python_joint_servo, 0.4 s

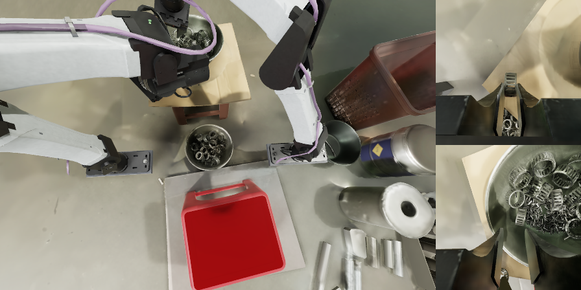R joints 52 135 146 -72 18 58, 351 96 375, 53 16 -83, -12 -96 -26, 30. L joints -62 87 66 -80 -48 -111, 197 158 327, 59 47 -66, 67 -74 7, 16. Camera -94 7 740, 25 -6 -97, -7 -100 4
right.servo_j([0.905, 2.352, 2.541, -1.260, 0.317, 1.020])
right.gripper.move(0.030)
left.servo_j([-1.079, 1.521, 1.150, -1.404, -0.830, -1.935])
left.gripper.move(0.016)

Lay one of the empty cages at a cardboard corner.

right.servo_j([0.908, 2.419, 2.546, -1.286, 0.321, 1.087])
left.servo_j([-1.080, 1.603, 1.149, -1.401, -0.829, -1.936])
left.gripper.move(0.009)
